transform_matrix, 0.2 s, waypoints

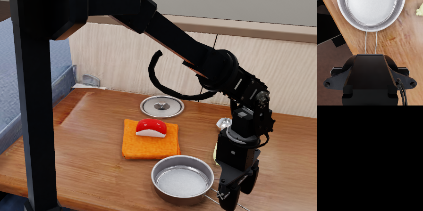R 212 -172 48, -3 0 -100, 91 -40 -3, 44. Camera -180 -172 419, 83 26 -50, 30 -95 0
matrix: 0.405 0.914 -0.028 0.212 0.914 -0.405 0.001 -0.172 -0.010 -0.026 -1.000 0.048; gripper: 0.044

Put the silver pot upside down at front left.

matrix: 0.404 0.914 -0.026 0.212 0.915 -0.404 0.000 -0.172 -0.010 -0.023 -1.000 0.043
